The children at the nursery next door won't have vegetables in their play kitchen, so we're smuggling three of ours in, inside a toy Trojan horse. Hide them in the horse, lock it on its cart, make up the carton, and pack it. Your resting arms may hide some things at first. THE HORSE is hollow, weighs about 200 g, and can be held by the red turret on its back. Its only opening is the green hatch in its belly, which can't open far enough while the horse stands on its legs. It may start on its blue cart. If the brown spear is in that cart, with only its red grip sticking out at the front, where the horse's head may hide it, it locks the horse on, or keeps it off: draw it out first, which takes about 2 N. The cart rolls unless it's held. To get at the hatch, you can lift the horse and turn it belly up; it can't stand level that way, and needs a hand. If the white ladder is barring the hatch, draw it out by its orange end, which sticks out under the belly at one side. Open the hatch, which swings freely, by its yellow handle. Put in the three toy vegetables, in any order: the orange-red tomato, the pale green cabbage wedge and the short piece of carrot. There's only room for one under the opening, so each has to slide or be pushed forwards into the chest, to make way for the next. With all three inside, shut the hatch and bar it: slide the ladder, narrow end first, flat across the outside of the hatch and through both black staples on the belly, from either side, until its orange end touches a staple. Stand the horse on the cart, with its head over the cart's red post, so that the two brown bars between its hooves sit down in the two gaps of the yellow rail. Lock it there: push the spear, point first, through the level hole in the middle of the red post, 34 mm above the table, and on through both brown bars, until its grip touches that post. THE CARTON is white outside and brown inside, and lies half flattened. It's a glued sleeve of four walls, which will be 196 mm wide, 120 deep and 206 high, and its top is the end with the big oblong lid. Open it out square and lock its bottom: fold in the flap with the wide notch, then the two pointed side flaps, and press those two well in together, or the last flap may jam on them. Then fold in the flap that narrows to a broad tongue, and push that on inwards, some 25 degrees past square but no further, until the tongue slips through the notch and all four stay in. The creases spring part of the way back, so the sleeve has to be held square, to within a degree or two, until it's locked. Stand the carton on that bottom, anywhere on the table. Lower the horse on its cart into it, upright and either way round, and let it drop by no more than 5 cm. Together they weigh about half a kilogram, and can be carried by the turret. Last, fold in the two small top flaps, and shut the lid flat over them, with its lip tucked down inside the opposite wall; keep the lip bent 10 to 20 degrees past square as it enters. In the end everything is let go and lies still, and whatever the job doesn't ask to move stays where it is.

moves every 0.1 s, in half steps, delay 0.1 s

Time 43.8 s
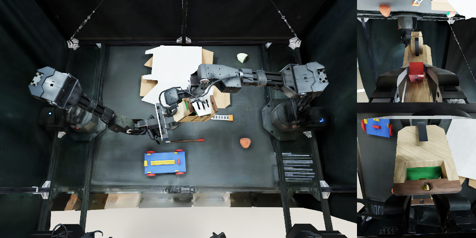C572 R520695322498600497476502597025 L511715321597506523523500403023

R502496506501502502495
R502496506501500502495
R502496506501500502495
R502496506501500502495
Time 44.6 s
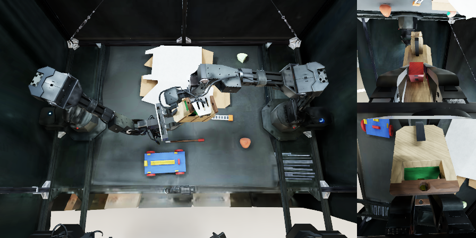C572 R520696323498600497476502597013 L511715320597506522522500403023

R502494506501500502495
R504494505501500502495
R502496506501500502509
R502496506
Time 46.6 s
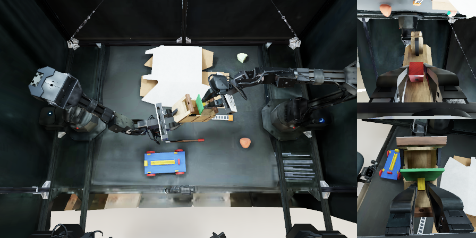C572 R523695323420556478474501596013 L511715320597506522522500402023

R507506508488508526500
R509510507490506512500
R507508506493504505500
R506510504
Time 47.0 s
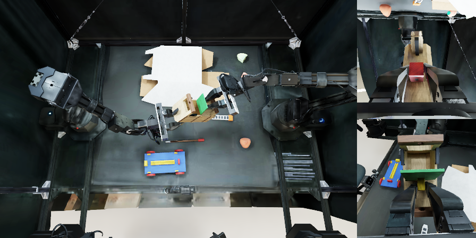C572 R525696324414545477475502597013 L511715320597506522522500402023

R503508503
R501508504
R501508504
R501506502
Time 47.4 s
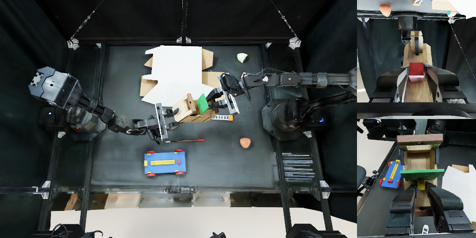C572 R525696324413544477476503597013 L511715320597506522522500402023

R501506502499502498525
R501506502499502498525
R501510504499500498515
R499510503
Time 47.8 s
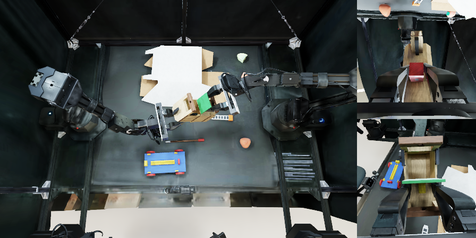C572 R525695324413543477476502597037 L511715321597506523523500403023

R500512504
R501512504
R500512506
R509510507
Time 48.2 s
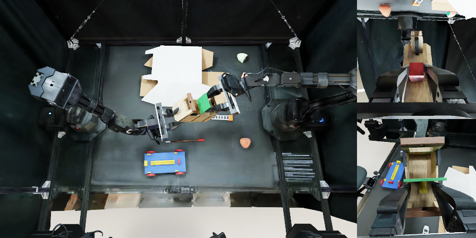C572 R525695323413543476475502597037 L511715321597506523523500403022

R516506509
R526500513
R534496515
R553490516499504492526
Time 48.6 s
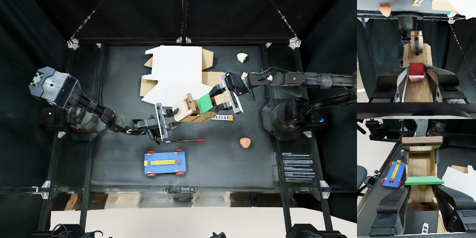C572 R530693324413543477475502597043 L511715320597506522522500403022

R572484515499506487526
R577496494500512477515
R557508487501514474500
R555514464503512469500
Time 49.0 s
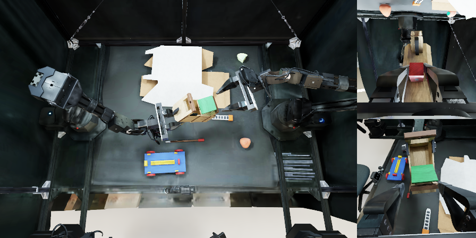C572 R542690323416551481482508598063 L511715320597506522522500403022

R541510474505510474500
R548526469506516466500
R560550467504526454500
R562576460504526449500
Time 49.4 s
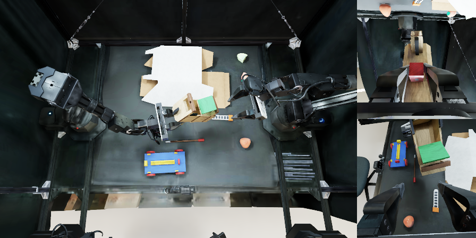C572 R552696316429569488498515599063 L511715320597506522522500403022

R556592468506526448500
R548604475506528448500
R550614475505528445500
R555616471504526443500
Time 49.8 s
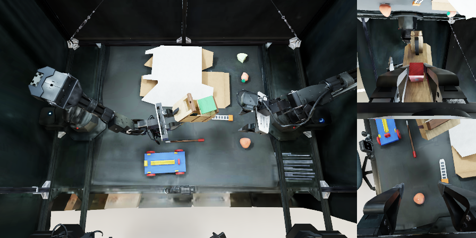C572 R563711309452588497520515597063 L511715320597506522522500403022

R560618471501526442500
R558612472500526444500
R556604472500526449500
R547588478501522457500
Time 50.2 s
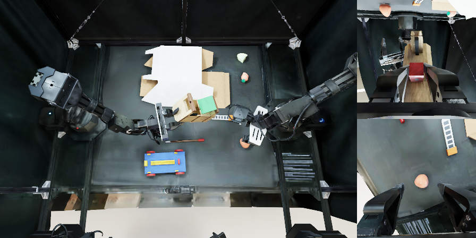C572 R573731302485599500541507591063 L511715320597506522522500403022

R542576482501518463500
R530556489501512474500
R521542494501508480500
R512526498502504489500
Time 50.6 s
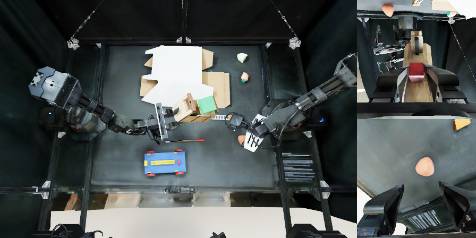C572 R577738300499600498547502588063 L511715320597506522522500403022

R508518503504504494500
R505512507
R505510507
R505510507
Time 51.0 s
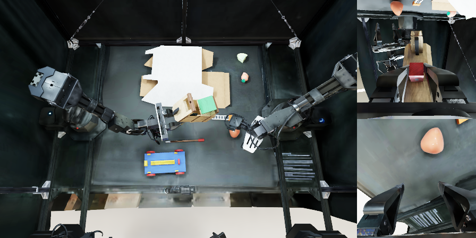C572 R578739299500600498549501587063 L511715320597506522522500403022

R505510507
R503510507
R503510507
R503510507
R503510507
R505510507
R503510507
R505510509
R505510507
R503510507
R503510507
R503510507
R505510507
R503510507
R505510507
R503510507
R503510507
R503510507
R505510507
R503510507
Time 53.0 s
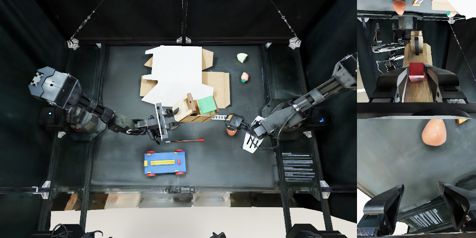C572 R578739299500600499549501587063 L511715320597506522522500403022

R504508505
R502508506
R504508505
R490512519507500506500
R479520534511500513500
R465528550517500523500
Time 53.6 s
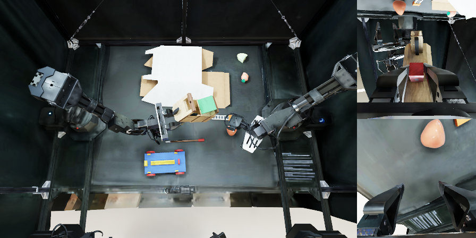C572 R576741301497600501548500588063 L511715320597506522522500403022

R456532564520500529500
R452538565520500529500
R454542565520500529500
R467544549513498518500
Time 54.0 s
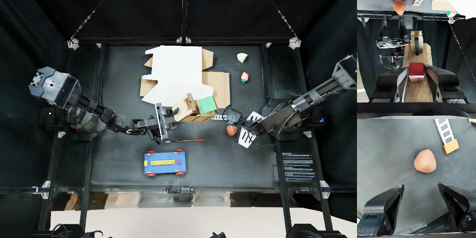C572 R568746311478597512549500587063 L511715320597506522522500403022

R480544533508498510500
R489538521
R495534515
R496526512
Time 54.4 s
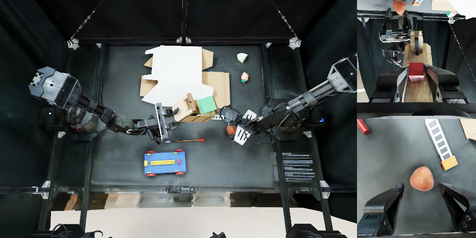C572 R564752314473595514548501587063 L511715320597506522522500403022

R500520511
R504514509
R504510509
R504508509
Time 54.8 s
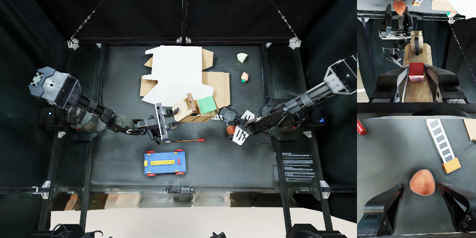C572 R564754315473595514548501588063 L511715321597506522522500403022

R504508509
R503506507503502497460
R505506507503500497460
R503506507504500499473
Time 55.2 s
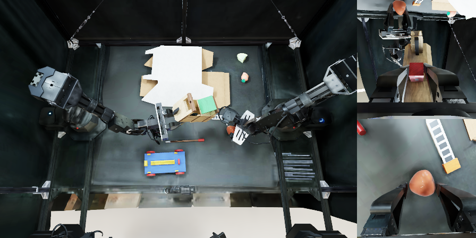C572 R564754315474595515549500587045 L511715321597506522522500403022

R503506507502502499478
R502504506502500499479
R505506507501500497479
R505506507
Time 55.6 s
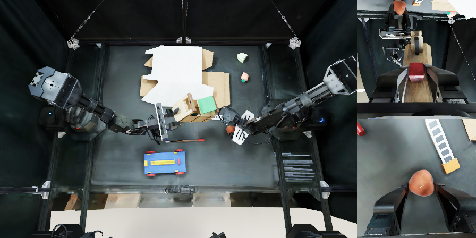C572 R564754315473595515549500587044 L511715321597506522522500403022

R505506507
R510482503
R515458499
R511422494501494504490
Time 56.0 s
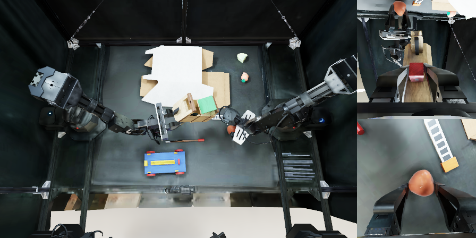C572 R566751315475596515549499587044 L511715321597506522522500403022

R503398490500488506490
R495386493502482510490
R487384499500478511490
R485384499501476513490
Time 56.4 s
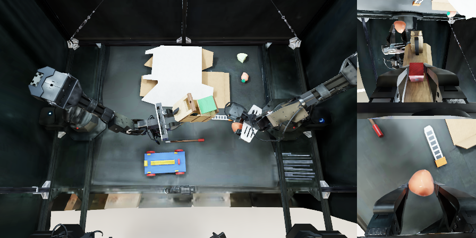C572 R566732314469594512539501592044 L511715321597506522522500403022

R484384502501478513490
R484384504501480513490
R482384505501480513490
R481384507501480513490
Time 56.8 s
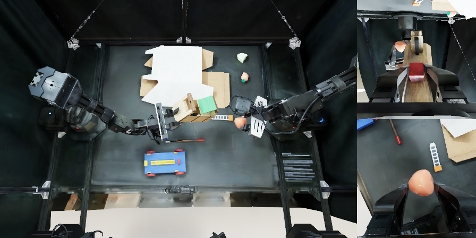C572 R564712313460591506525504597044 L511715321597506522522500403022

R481384507501478513490
R467388510501476515490
R455392511499476515490
R428416519499476515490
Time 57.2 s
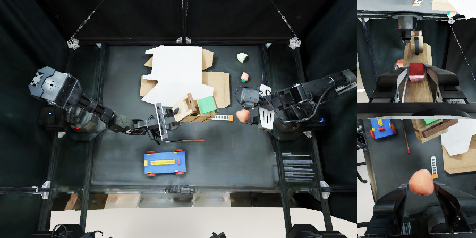C572 R560692314452588499507505600044 L511715321597506522522500403022

R407442525499474513490
R391470528499476513490
R383484529499480513490
R387492528499480513490
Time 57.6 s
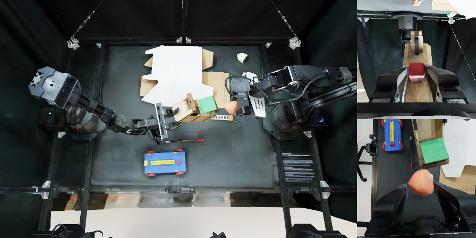C572 R542685319446583490488504599044 L511715321597506522522500403022

R392494526498482511490
R409492524498486511490
R422492521497488510490
R444492515499492509490
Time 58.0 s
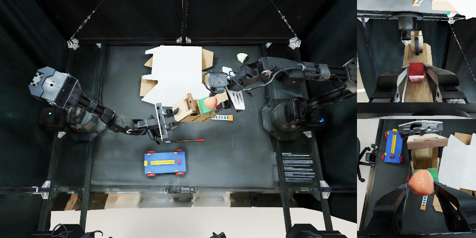C572 R528686322444581484478503597044 L511715321597506522522500403022

R460492513498496507490
R476492509
R485490506
R490492508
